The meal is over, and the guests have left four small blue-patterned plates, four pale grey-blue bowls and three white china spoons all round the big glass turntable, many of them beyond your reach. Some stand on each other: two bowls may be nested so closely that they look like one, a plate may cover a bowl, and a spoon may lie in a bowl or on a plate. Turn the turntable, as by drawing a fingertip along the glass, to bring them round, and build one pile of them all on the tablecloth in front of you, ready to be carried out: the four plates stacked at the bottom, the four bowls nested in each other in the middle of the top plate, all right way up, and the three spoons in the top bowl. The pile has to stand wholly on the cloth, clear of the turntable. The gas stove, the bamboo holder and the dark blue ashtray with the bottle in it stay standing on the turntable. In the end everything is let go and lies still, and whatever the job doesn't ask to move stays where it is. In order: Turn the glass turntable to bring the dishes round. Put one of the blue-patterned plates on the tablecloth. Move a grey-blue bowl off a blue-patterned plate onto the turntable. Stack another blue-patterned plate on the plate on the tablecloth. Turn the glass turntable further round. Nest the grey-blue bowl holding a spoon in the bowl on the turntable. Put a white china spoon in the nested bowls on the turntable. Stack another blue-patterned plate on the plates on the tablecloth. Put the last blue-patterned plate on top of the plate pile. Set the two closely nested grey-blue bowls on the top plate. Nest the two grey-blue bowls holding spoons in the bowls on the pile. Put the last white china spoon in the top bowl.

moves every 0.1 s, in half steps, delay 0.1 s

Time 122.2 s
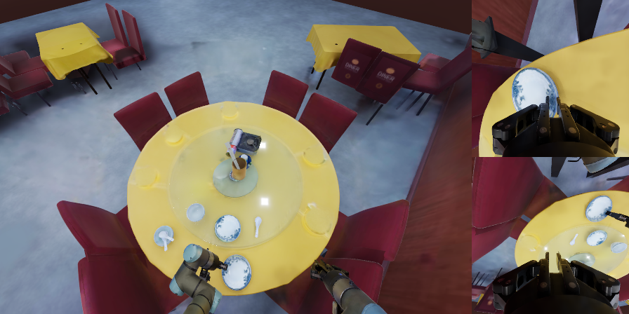C556 R583707261501588547400499504019 L485797260539591487413541528017

L502502499513498540500
L499484503507500525500
L495466504503500509500
L469430514
L447408517
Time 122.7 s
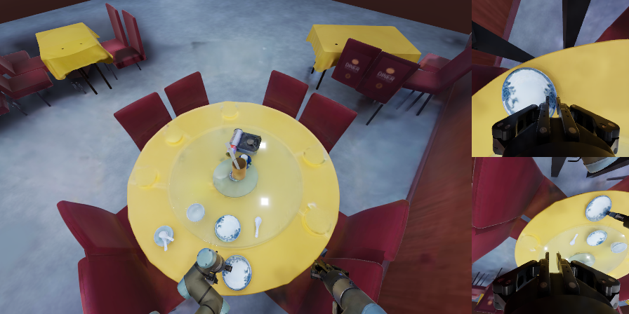C556 R583707261501588547400499504019 L484794260520598493407521530017

L429390526
L430392524
L455430516
L481468507
hold
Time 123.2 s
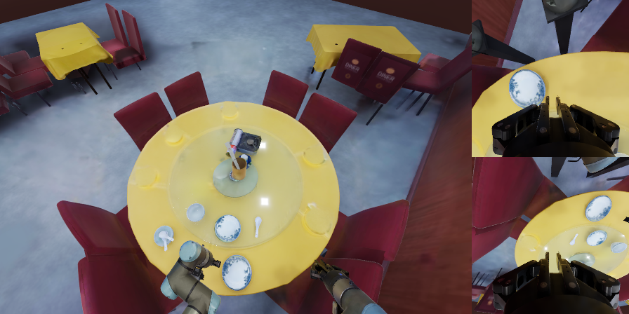C556 R583707261501588547400499504019 L471774264520598493407521530017

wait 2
L505502509499496496500
L517512534495488485500
L524524572491476469500
L525536608490468455500
L508544633491462446500
